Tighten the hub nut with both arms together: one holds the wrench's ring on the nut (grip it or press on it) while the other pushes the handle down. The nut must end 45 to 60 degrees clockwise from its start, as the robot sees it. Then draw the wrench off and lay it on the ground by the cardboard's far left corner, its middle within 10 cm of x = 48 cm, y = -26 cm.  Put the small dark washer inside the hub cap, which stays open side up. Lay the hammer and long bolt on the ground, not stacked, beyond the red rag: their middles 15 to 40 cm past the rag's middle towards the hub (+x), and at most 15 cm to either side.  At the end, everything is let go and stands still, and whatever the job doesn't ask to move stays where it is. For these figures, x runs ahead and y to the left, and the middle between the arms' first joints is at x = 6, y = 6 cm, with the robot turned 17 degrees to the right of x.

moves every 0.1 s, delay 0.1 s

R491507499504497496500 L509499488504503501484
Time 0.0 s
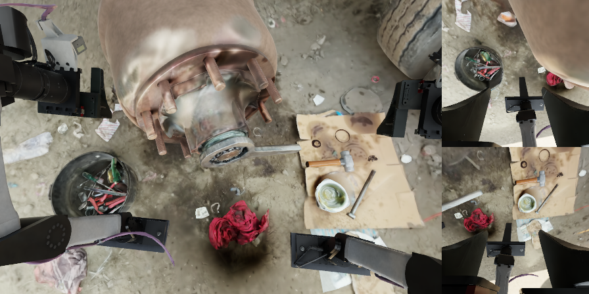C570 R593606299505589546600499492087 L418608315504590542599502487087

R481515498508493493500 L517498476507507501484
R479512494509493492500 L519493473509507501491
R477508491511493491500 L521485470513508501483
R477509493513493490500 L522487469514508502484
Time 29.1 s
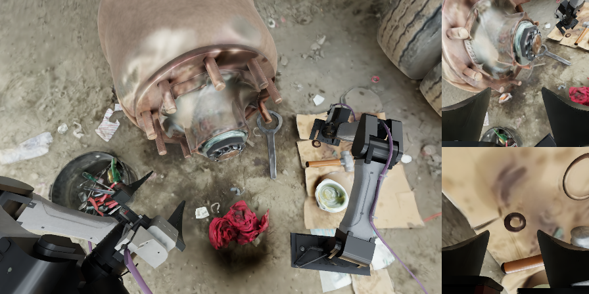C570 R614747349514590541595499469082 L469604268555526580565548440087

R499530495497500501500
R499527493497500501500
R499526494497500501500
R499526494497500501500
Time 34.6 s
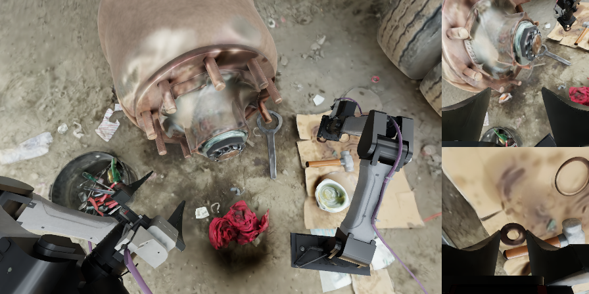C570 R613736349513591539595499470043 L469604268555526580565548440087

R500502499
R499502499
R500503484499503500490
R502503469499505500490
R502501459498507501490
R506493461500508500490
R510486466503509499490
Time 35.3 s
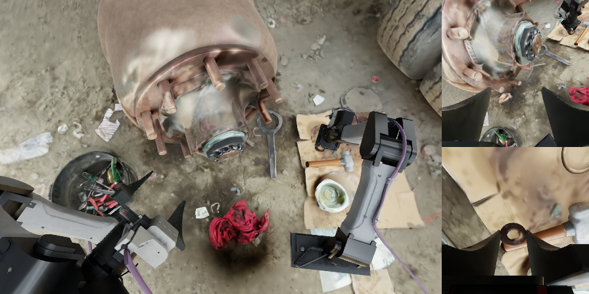C570 R611739335513593535594500467043 L469604268555526580565548440087

R510485468503509499490
R509487465501509499490
R508489462501510499490
R508489462501510499490
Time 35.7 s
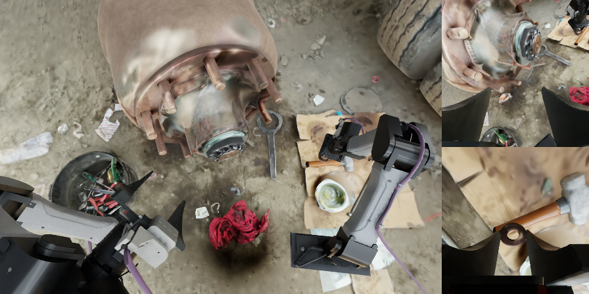C570 R613736322516592536592500460043 L469604268555526580565548440087

R509489462501510499490
R509489462500510499490
R509489463500509499490
R508492462501509499490
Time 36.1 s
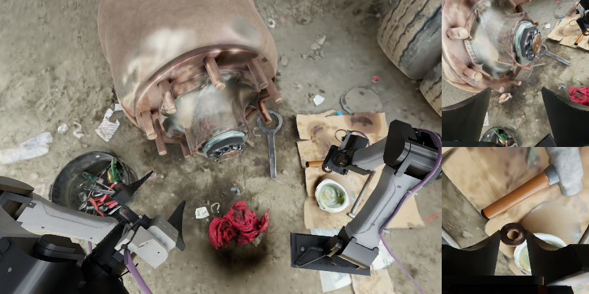C570 R614734308518592534588500452043 L469604268555526580565548440087

R508496461501509499490
R507499460500509499490
R506503460499508499490
R506505461500507499490
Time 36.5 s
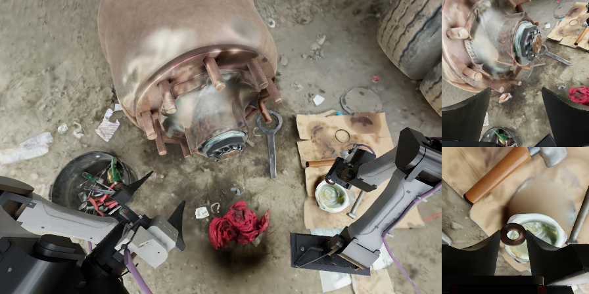C570 R615734295522591534583500444043 L469604268555526580565548440087

R506508461499507500490
R502519464498505501490
R497530469497503502490
R492537476495500503490
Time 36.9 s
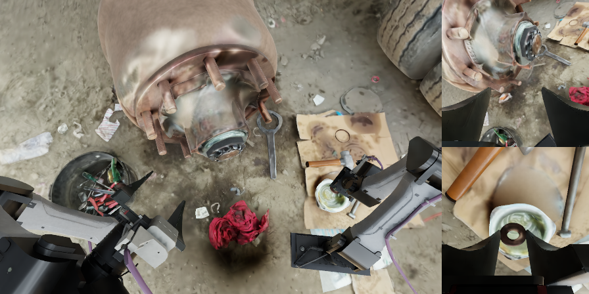C570 R619736286529589535578500437043 L469604268555526580565548440087

R491536483495499503490
R495532493498499502490
R501529500
R500529499
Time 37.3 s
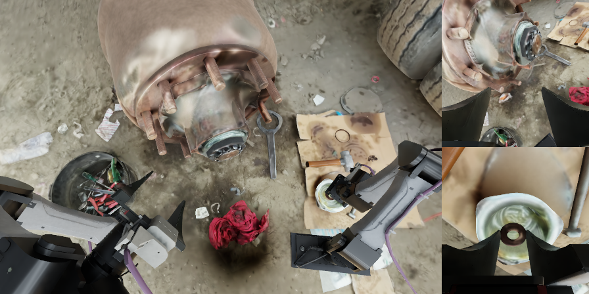C570 R617747283527591532578499437043 L469604268555526580565548440087

R499529498
R498522497
R498514497
R499508498
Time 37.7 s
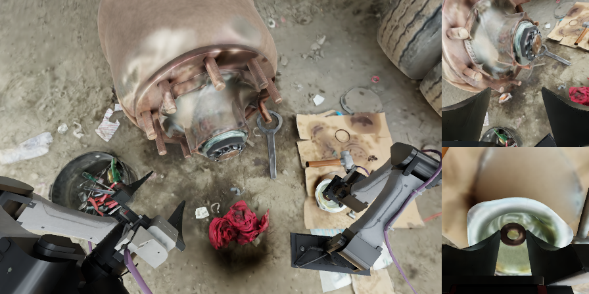C570 R617751282527591532578499437043 L469604268555526580565548440087

R499507499
R499507498499499501514
R499507498499499501509
R498506498499499501508
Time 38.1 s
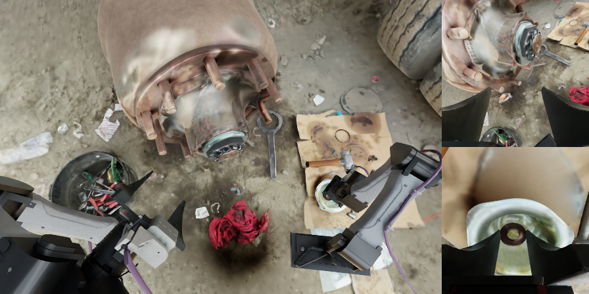C570 R617752283527591532578499438053 L469604268555526580565548440087

R498504497
R498502498
hold
hold
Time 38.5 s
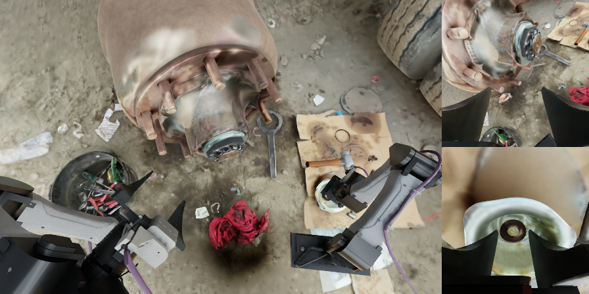C570 R617753282526591532579499438052 L469604268555526580565548440087

R500485500
R500470500
R503454503
R508445510504500497500
R508445511504501497506
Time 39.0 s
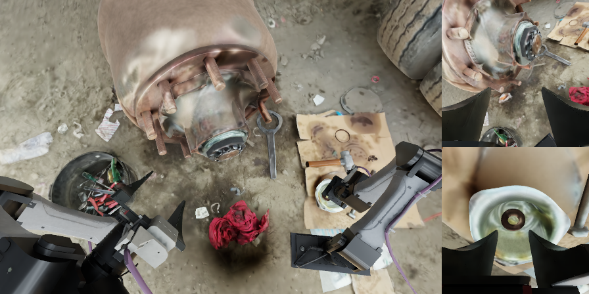C570 R616743281524592530579499438052 L469604268555526580565548440087

R505447507503501498506
R504463505503501498500
R504478506503500497500
R502490502
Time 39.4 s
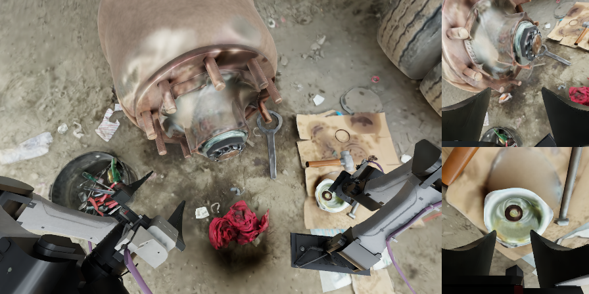C570 R617732282525592531579499438057 L469604268555526580565548440087

R500492500
R500492500
R500492501
R501493502
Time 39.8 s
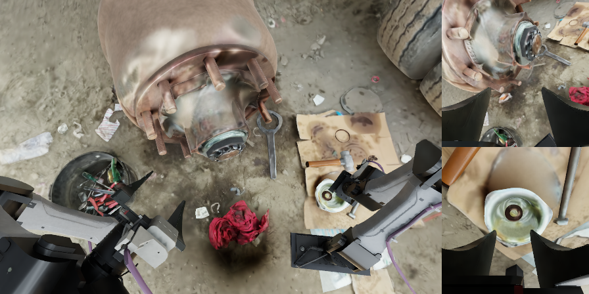C570 R617731282525592531579499438057 L469604268555526580565548440087

R502495502
R501498500
hold
hold
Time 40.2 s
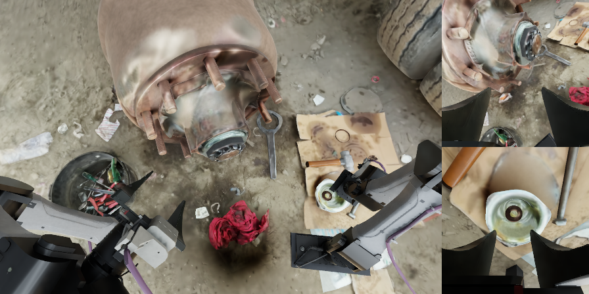C570 R617730282525591532579499438057 L469604268555526580565548440087

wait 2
R501501502500502501500
R504504507500504502500
R509507516500509503500
R517510530501514504500
R521513537500519504500
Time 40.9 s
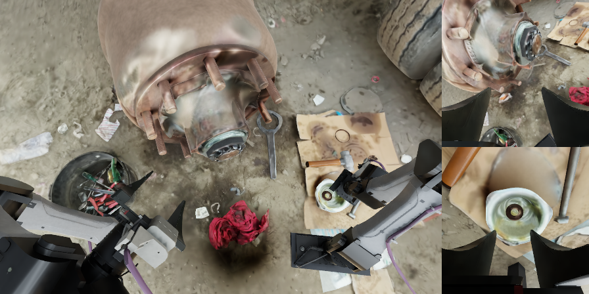C570 R619731285524593529575501434057 L469604268555526580565548440087

R520517540498523505500
R517520541497527506500
R518518544497529506500
R519515546498531504500
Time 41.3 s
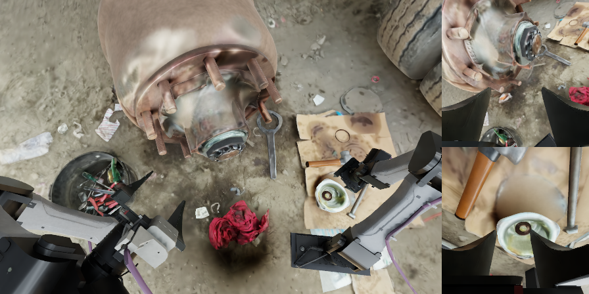C570 R625734298522596519558503418057 L469604268555526580565548440087

R519511546498532502500
R516509544498531501500
R514508540498530500500
R512507536498527499500
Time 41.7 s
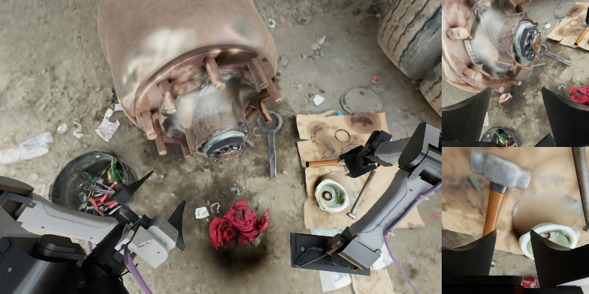C570 R631734312522597509532501405057 L469604268555526580565548440087

R510507530498524499500
R507508523498519498500
R504510515498514498500
R501512507498509498500
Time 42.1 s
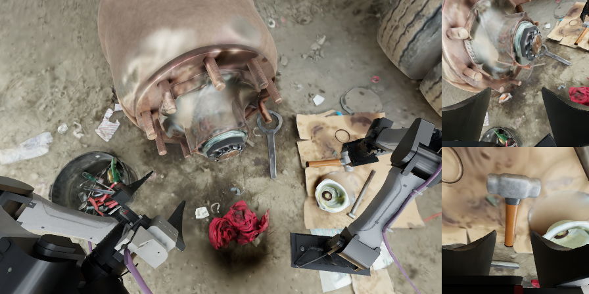C570 R634732320524597504513500401057 L469604268555526580565548440087

R499513502498505498500
R498514500498503499500
R498514499497501499500
R497514499497501499500
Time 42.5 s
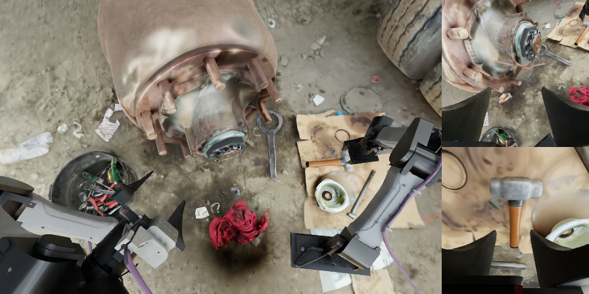C570 R635732321524597503509500400057 L469604268555526580565548440087

R498514499
R497511499
R500506500
R502501502
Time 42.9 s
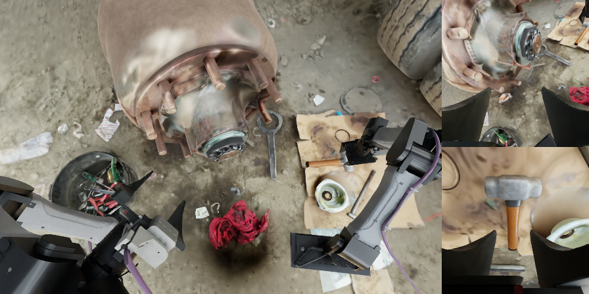C570 R633736320525597500509497400057 L469604268555526580565548440087

R502499502
hold
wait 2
R500512500
R501524500
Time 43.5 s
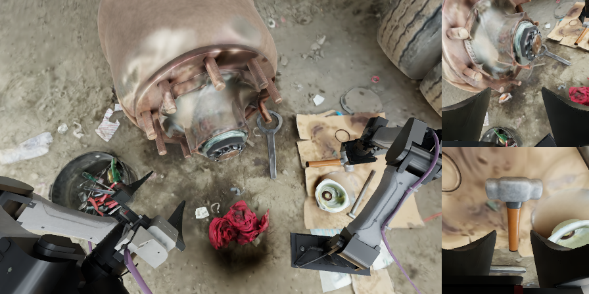C570 R634736320526597500509498400057 L469604268555526580565548440087

R501535499500501501500
R500537497
R500524499
R503518502501502500500
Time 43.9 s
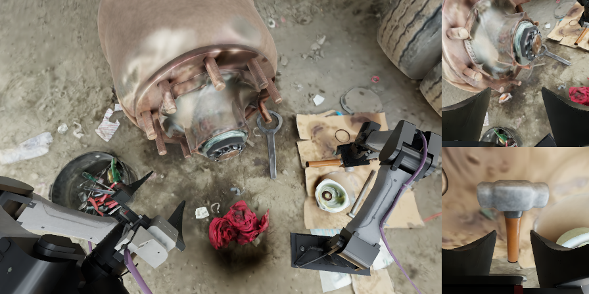C570 R633748319524597498508496400057 L469604268555526580565548440087

R505515505
R505514504
R503515499
R503514499
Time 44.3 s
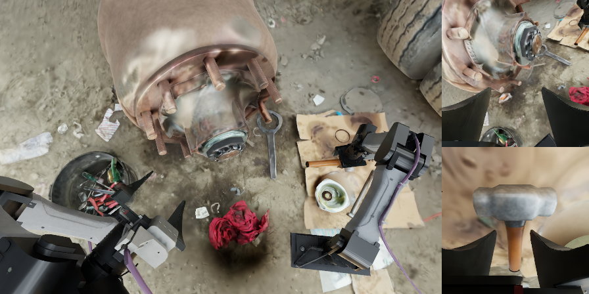C570 R634752320525597499507497400057 L469604268555526580565548440087

R505512500
R505507500
R505506500
R505507500
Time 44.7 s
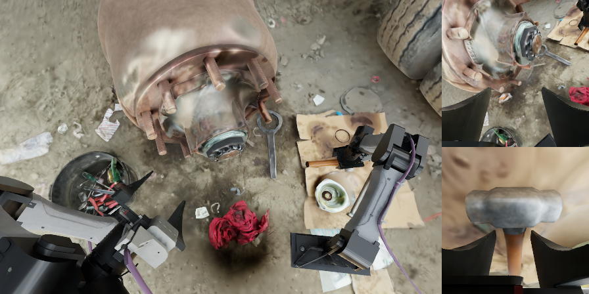C570 R634755320525597499507497400057 L469604268555526580565548440087

R506509500
R505510498
R505509498
R505509498
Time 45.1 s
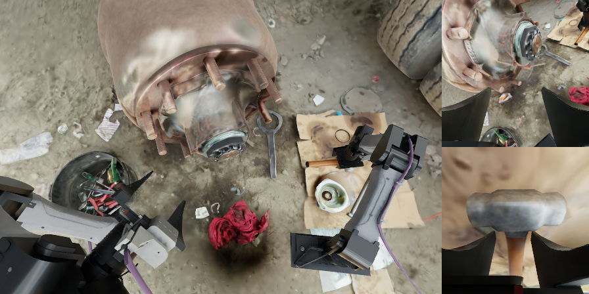C570 R634756321525597499508497400057 L469604268555526580565548440087

R504509498
R504508498
R504509498
R504509497
R504508497
R504508497
R504509497
R504509497
R504509498
R504508498
R504508498
R504508498
R504509498501501500460
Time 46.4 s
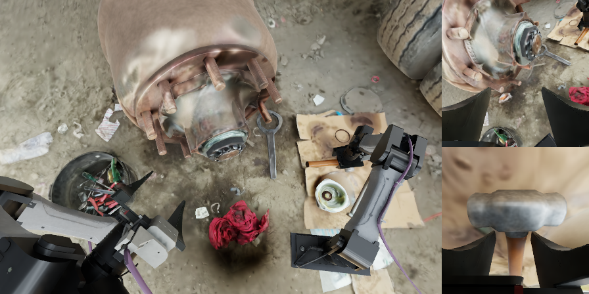C570 R634756321525597499508497400050 L469604268555526580565548440087

R504508498501501500460
R504508494500501499460
R505507494500500499466
R504507493500500499466
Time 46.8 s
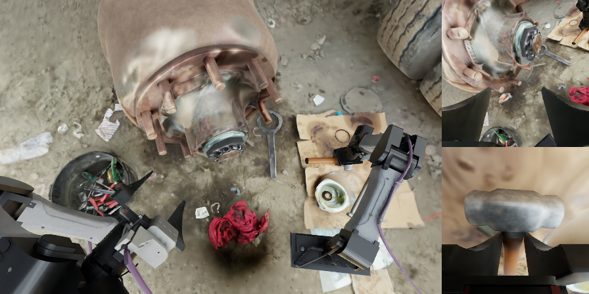C570 R634756322524597499507498400035 L469604268555526580565548440087

R504507494500500499466
R509495496501500499490
R514482499502500498490
R518471503503500497490
R523459506503500497490
R528448510504500496490
R533438516506499495467
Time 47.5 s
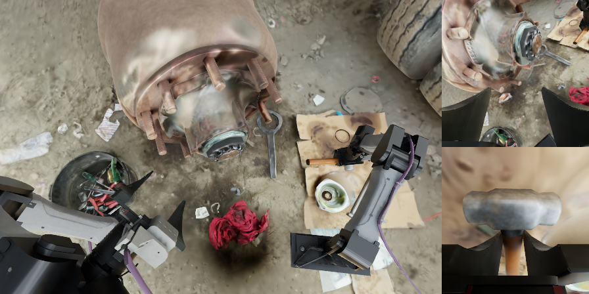C570 R635755321523597499506497400033 L469604268555526580565548440087

R537428521507499493468
R537432524508500492468
R535439527509500491490
R535437527510500491490
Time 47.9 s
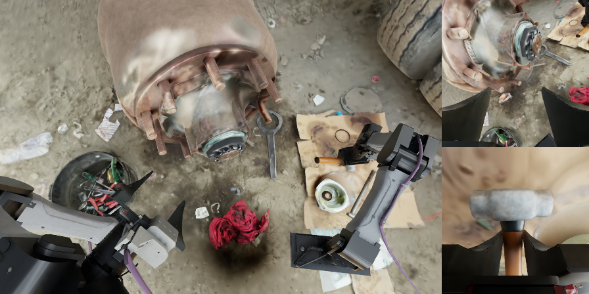C570 R637749320522597497506496400033 L469604268555526580565548440087

R532441526509499492490
R531442526509500492490
R531444526510500492490
R530446527510500492490
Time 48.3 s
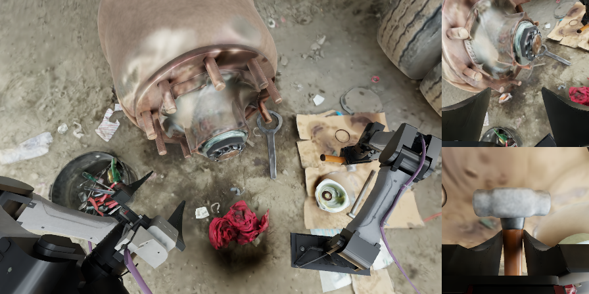C570 R638748320522597497507495400033 L469604268555526580565548440087

R529447526509500492490
R529447526510500492490
R528449526509500492490
R524455525509500493490
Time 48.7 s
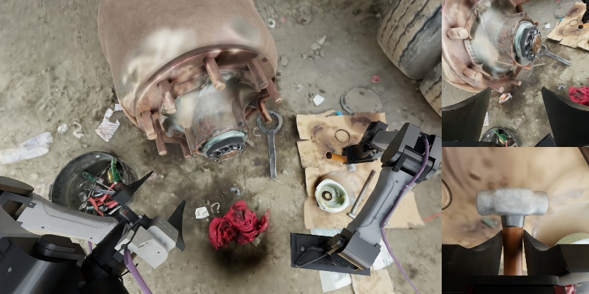C570 R641743321524597499506497400032 L469604268555526580565548440087

R517464523508499494490
R511473519506499495490
R509476517505499496490
R510479515505500496490
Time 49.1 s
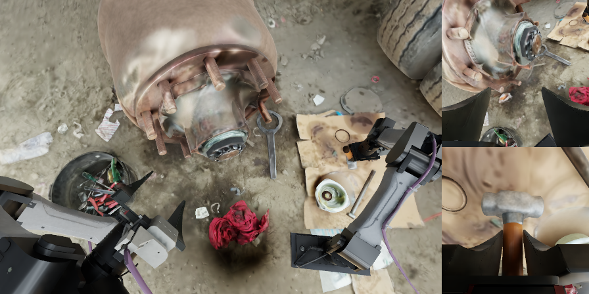C570 R643739323526596501506500400032 L469604268555526580565548440087

R509483512504500497490
R506489508503500498490
R503496504
hold
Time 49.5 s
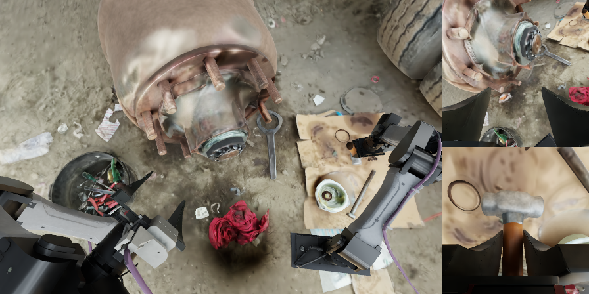C570 R646734326529595505507504400032 L469604268555526580565548440087

R499503499
R499503499
R499503499
R499503499
R499503499
R499503499
R499503499
R499503499
R500503499
R496503499500498500490
R492502500500496499490
R480503499500490498490
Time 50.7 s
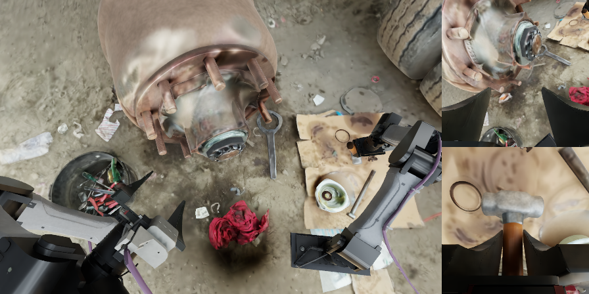C570 R646734327530595507507505400032 L469604268555526580565548440087

R468502499499485497490
R455498501499479497490
R451492507501475496490
R466487511502480496490
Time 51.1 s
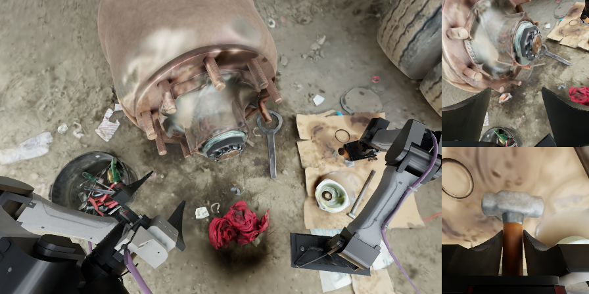C570 R634739324531595510524503403032 L469604268555526580565548440087

R468485513503480495490
R468486511504479494490
R474488507503483495490
R467492503501481496490
